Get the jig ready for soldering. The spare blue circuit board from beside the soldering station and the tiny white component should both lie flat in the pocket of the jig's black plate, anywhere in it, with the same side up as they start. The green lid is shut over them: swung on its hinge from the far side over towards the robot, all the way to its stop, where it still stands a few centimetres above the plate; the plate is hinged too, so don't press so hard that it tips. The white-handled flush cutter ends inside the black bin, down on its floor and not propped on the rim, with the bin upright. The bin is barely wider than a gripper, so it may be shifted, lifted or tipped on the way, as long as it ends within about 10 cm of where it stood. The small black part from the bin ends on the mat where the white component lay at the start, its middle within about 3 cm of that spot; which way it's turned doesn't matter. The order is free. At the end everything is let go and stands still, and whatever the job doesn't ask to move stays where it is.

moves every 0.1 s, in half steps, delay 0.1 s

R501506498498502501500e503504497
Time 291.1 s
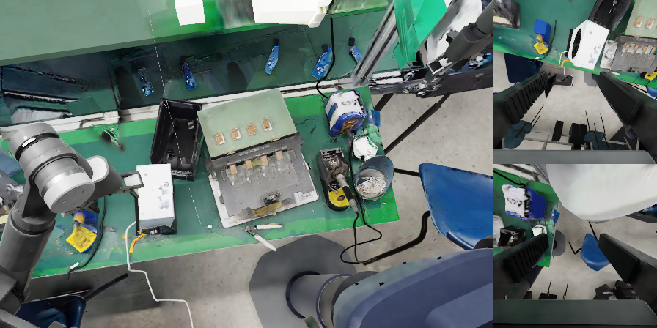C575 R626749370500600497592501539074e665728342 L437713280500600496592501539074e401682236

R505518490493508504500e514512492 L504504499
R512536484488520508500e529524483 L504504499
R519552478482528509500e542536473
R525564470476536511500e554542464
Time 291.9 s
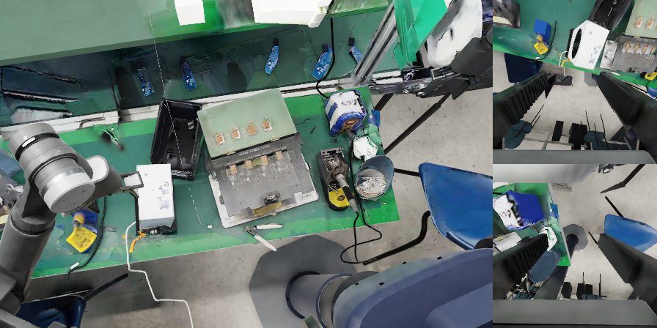C575 R631766363481596480598519498074e680739332 L437713280500600496592501539074e401682236

R541544463469550509500e573526443
R539534468473548506500e567520445
R536524473474544505500e561514451
R531516478478536504500e551508460
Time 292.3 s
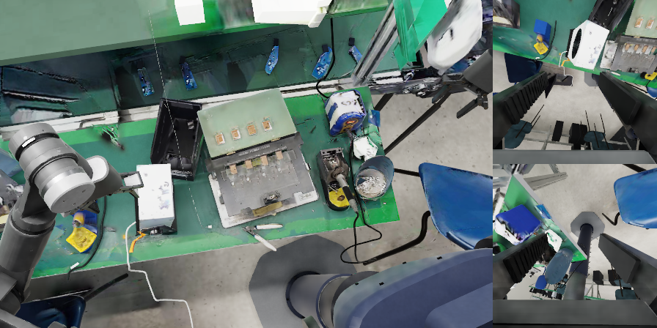C575 R639775356462588471585521452074e696745320 L437713280500600496592501539074e401682236

R524510483484526503500e537504470
R515506487490514501500e522502483
R507502494494504502500e508500493
hold
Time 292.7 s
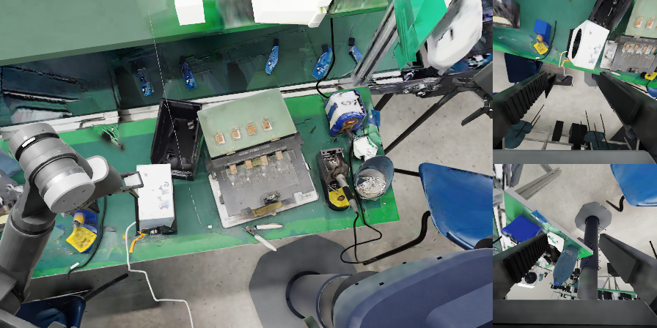C575 R643777353455584470576517437074e703746314 L437713280500600496592501539074e401682236

hold
R499500496
R499500496
hold
R494504500499502498500e498502499
R481518506499512498500e495508491
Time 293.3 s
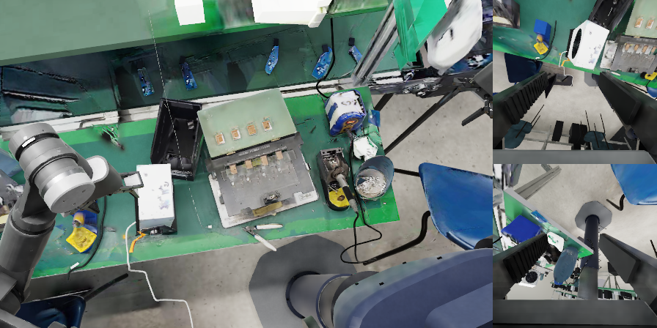C575 R643777353455584469575517436074e703747314 L437713280500600496592501539074e401682236

R465536514497524497500e493518481
R451554516496534495500e488526472
R438562516495540497500e485532463
R428570517493548498500e483538455
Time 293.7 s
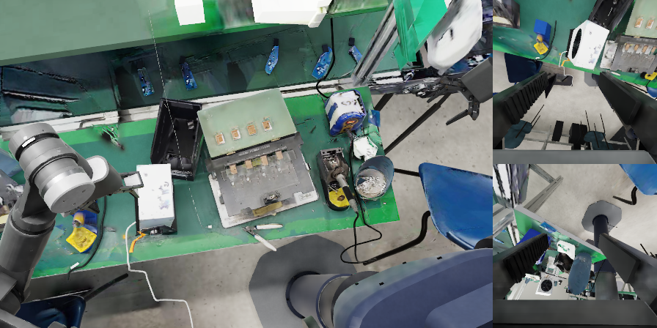C575 R635785358452585478560514421074e701750310 L437713280500600496592501539074e401682236

R421572516494552500500e481538449
R419568515493554504500e481538443
R420560511492556507500e481536441
R421552508491554511500e480534439
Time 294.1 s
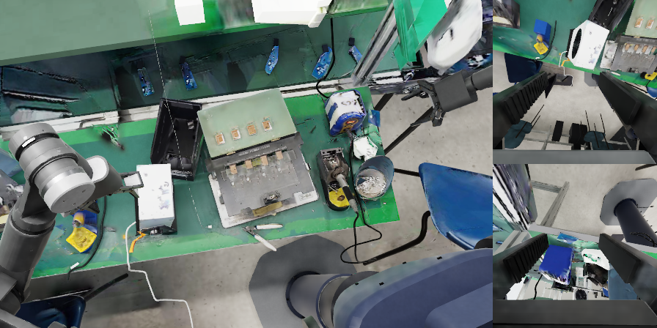C575 R619799364445584497522511403074e698757300 L437713280500600496592501539074e401682236

R424542505491550513500e480530439
R433532505491546513500e481526443
R442520502492540515500e486520450
R454514499494534514500e489516453
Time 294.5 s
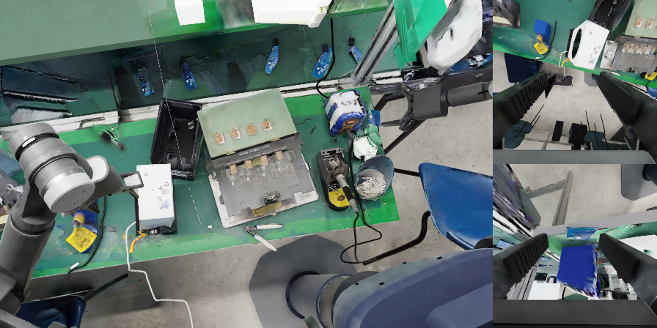C575 R604806368439578515483505402074e694763288 L437713280500600496592501539074e401682236

R467508495495522512500e492512465
R479504493496512507500e494506479
R491502496e498502492
hold
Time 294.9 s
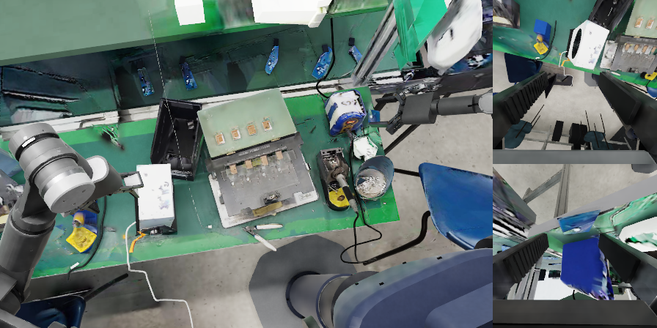C575 R598808368437574522469501405074e693765282 L437713280500600496592501539074e401682236

hold
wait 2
R499502498500504500495
R499504498500506500495
R499504498500506500491
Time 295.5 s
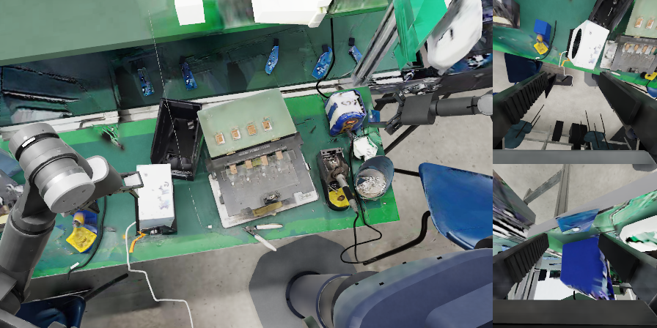C575 R598808368437574522467501405074e692766282 L437713280500600496592501539074e401682236

R500504500500506500491
R499504498500506500491
R499504498500506500494
R499504498
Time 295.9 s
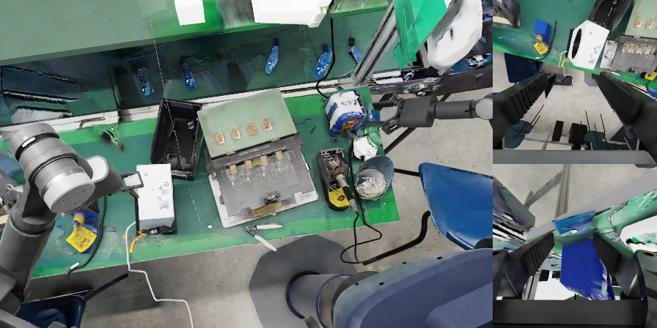C575 R598809367438574525464500407059e692766279 L437713280500600496592501539074e401682236

R502504499
R502504499
R500504500
R500504500e511496503
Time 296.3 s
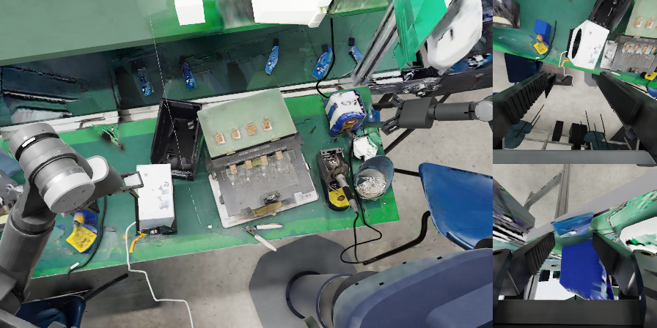C575 R598809367438574525463500407058e691767278 L437713280500600496592501539074e401682236

R500504500e513494502
R502506501
R502506501
R501504502
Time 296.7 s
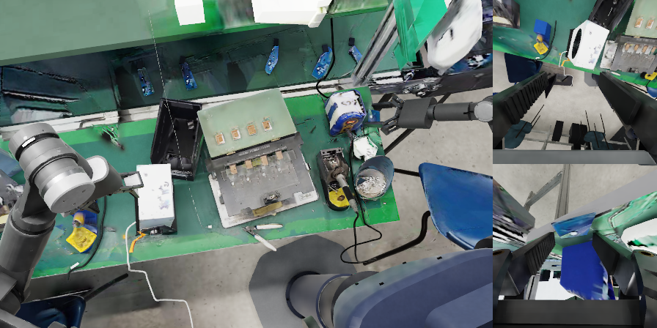C575 R597810367438574526462500407058e693766278 L437713280500600496592501539074e401682236

R500504500
R500500500
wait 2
R502498499
R504496499
hold
R502498499500500500495
R504498499500500500495
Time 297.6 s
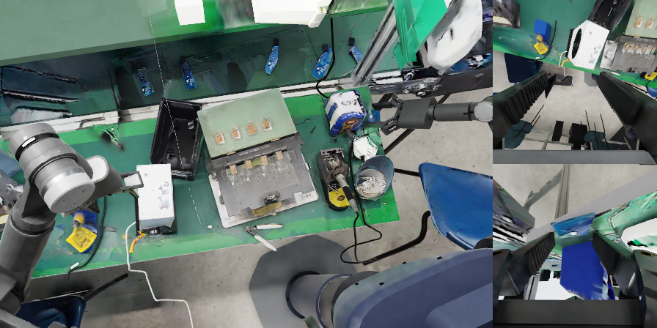C575 R597810367438574526462500407058e693766278 L437713280500600496592501539074e401682236

R502498499500500500491
R502498499500500500491
R502498499500500500491
R500500500500500500491
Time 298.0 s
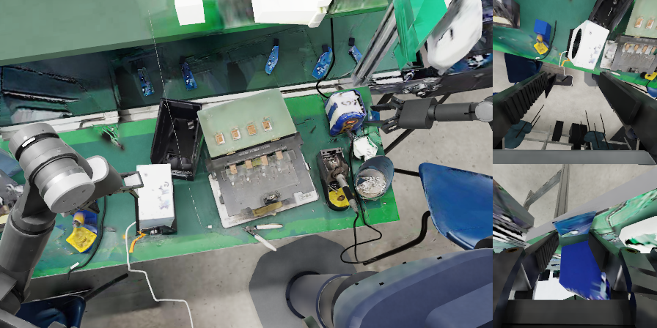C575 R597809367437574525463500407046e693766278 L437713280500600496592501539074e401682236

R500500500500500500492
R501500502500500500495
R502500501500502500495
R502490499500500500505
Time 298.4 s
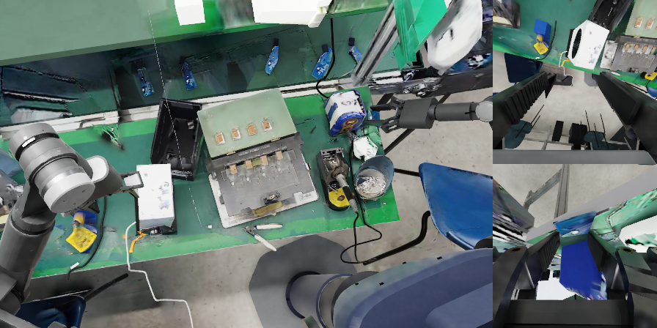C575 R597809367437574525463500407044e693766278 L437713280500600496592501539074e401682236

R499482498
R501468489503490503500
R501456481506480507500
R505456476509474508500
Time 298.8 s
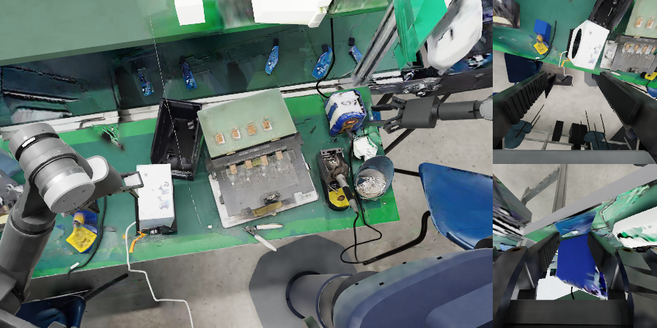C575 R597805364434572522468500405044e696765280 L437713280500600496592501539074e401682236

R506456469509472510500
R506460465507472508500
R505462461507472508500e540476516
R505460459507472508500e537478514
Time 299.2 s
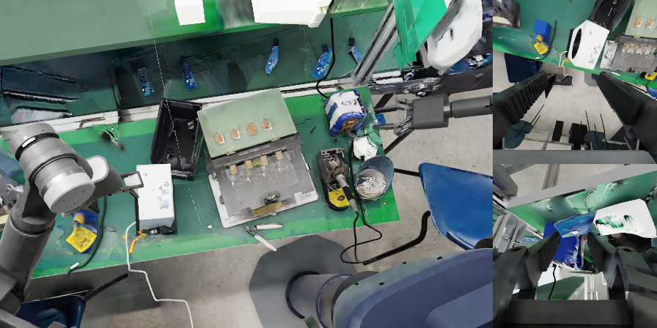C575 R597795357425566511490505401044e703761282 L437713280500600496592501539074e401682236

R506466457506472507500
R505472465506478507500
R505478474504484505500
R502490487501492502500
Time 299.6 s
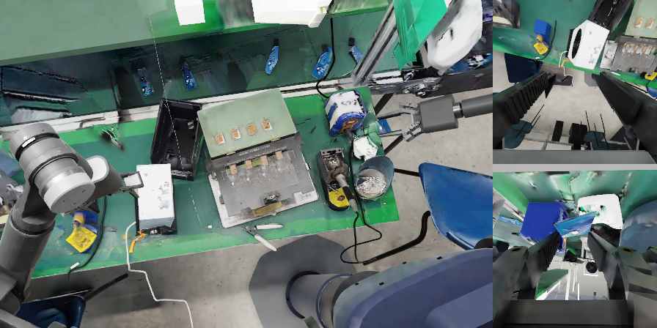C575 R597788348421561499509510401045e708758284 L437713280500600496592501539074e401682236

hold
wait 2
R495496497501500502500e500500500
R477488494501496504500e497498511
R455478488500492508500e493494527
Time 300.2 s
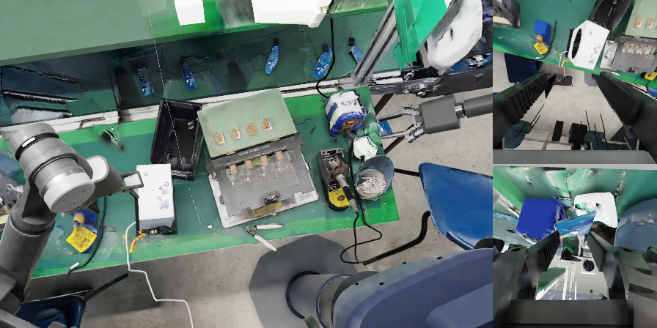C575 R597787347420560497511509401045e708757286 L437713280500600496592501539074e401682236

R433466484501488510500e491490542
R422460477501484510500e488486553
R415454466499482513500e486480560
R414450460498482513500e487474564
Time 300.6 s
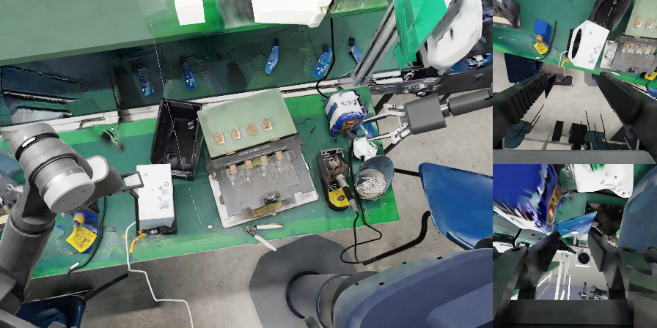C575 R582779342416553489520511403045e706755294 L437713280500600496592501539074e401682236

R420454452497480511500e488468568
R425458449496480509500e490462572
R435466448497482505500e492456573
R448474449497484503500e493450571
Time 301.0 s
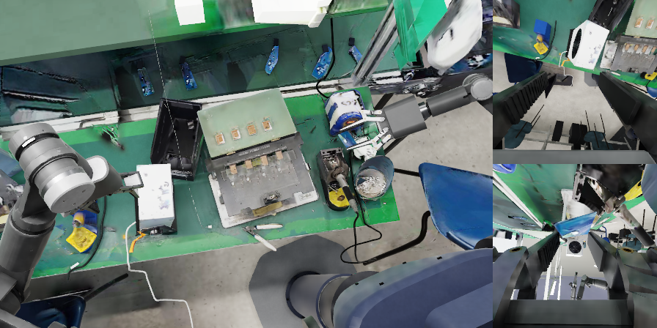C575 R567771333414546477530510405045e704749306 L437713280500600496592501539074e401682236

R461482453496486501500e496446566
R476492459497488497500e498446559
R484500467498490494500e499444554
R493506475498494492500e501448548
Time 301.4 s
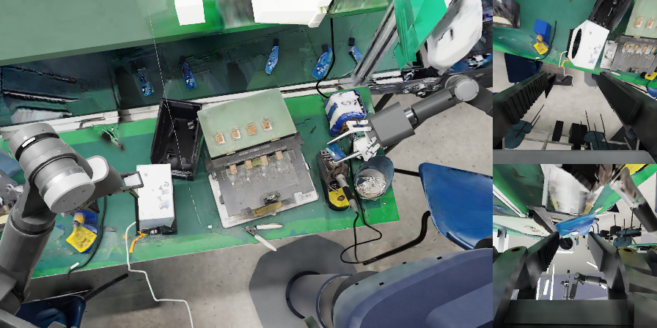C575 R558767322417544466541507409045e704738320 L437713280500600496592501539074e401682236

R499510482498496492500e503452539
R503510489498498494500e504460528
R504508493e504470520
R505506496501498498500e501482512
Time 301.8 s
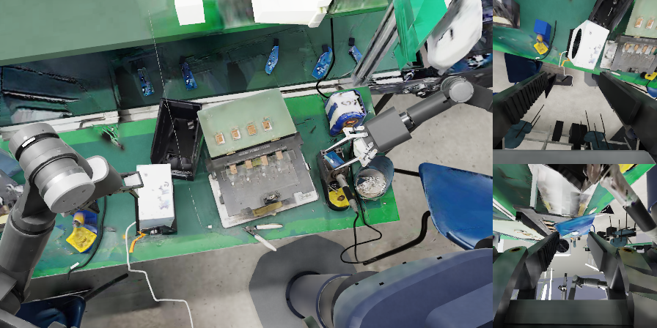C575 R557769318420547464543503410045e704729328 L437713280500600496592501539074e401682236

R504504499e500494506
hold
hold
hold
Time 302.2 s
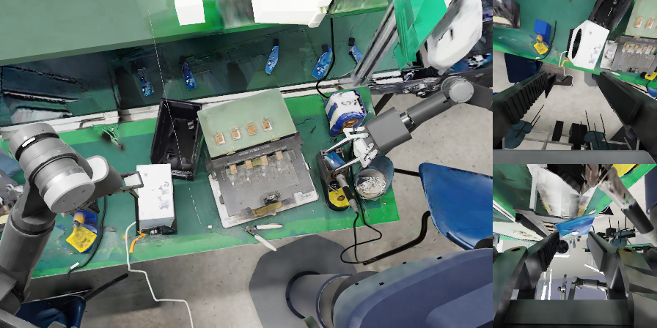C575 R558769318420548463543503410045e703727329 L437713280500600496592501539074e401682236

hold
R487498498498500501500e489502505
R454498491494502502500e464504519
R415500481490502503500e431504535
R387504468488498503500e399498548
R378510460492496500500e382488553
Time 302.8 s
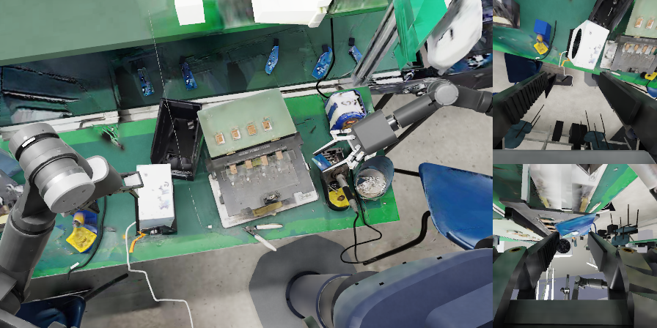C575 R549770317419546463542500409045e698728332 L437713280500600496592501539074e401682236

R383520461499496496506e377476550
R396522464505494494500e382466545
R422520477507496494500e406466534
R500500500500500500500
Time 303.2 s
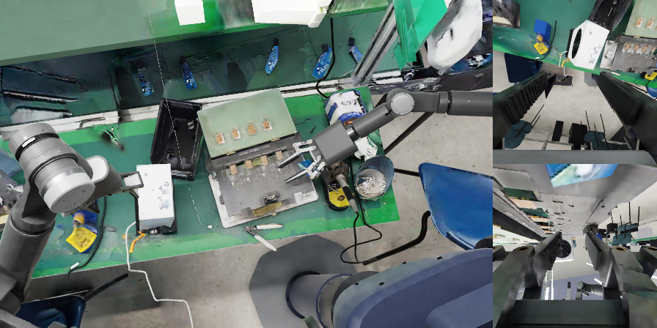C575 R524775310421547460543496410038e673723343 L437713280500600496592501539074e401682236

R500500500500500500500
R490512503
R488500493
R497498497
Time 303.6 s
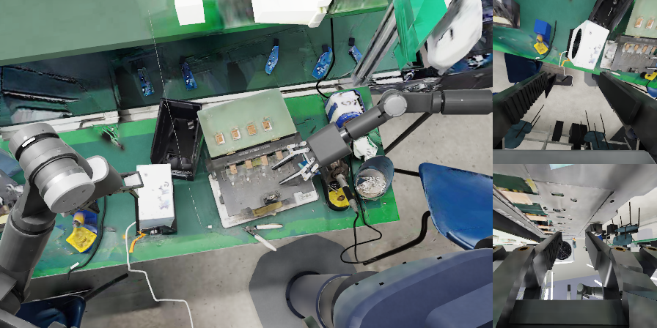C575 R522775309421548460543497410038e669721344 L437713280500600496592501539074e401682236

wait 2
R500488500500500500514
R500476500500500500514
R498474499500496506511
R494478500501492510500
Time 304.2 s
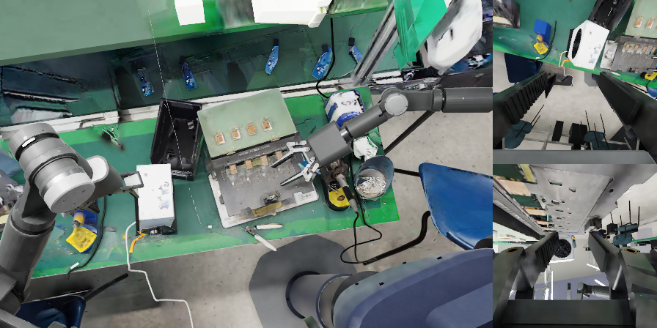C575 R521772309421547460544497410048e669720345 L437713280500600496592501539074e401682236

R496490499499496504500
hold
hold
hold
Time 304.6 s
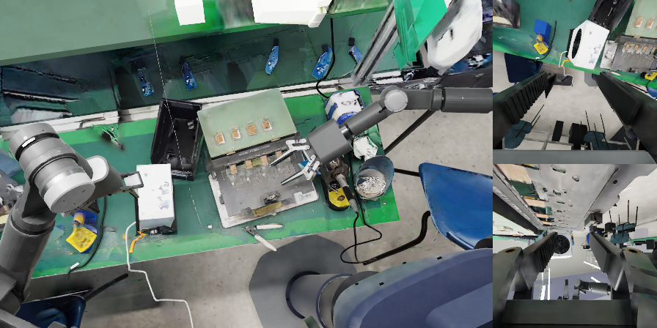C575 R521770309421545458546499411049e669722344 L437713280500600496592501539074e401682236

R499498490502496501500e498504499
R501494466509486502500e487504499
R501486437516472504500e471502500
R503480416524460505500e457500502
R508482406533454505500e444500500
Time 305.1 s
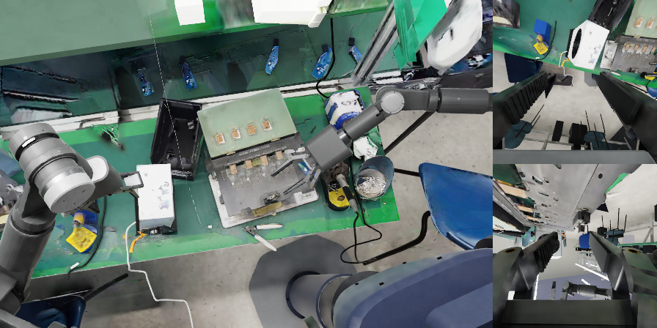C575 R522770300427548451559507420049e665722344 L437713280500600496592501539074e401682236

R514486411537448504500e433500499
R520494424542446502500e426498496
R519496443547448503500e424494495
R520498461547450503500e425492493
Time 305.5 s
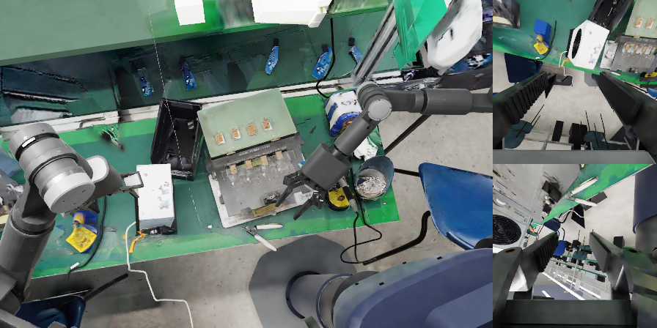C575 R527769283448564443584527453049e652722343 L437713280500600496592501539074e401682236

R518498484546456501500e428492490
R511494501544464500500e432490488
R506492513539472499500e440490488
R503490518533478499500e451492489
